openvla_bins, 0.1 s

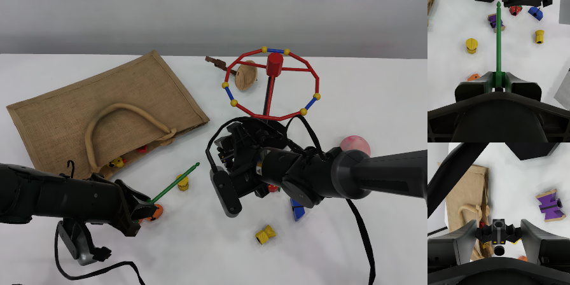R 26 25 681, -48 -12 87, 39 86 33, 55. L -121 113 623, 61 22 76, 60 49 -63, 18. Camera 698, -2 -54 -84

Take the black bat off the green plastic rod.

129 137 129 115 134 132 37 128 128 128 128 128 128 2
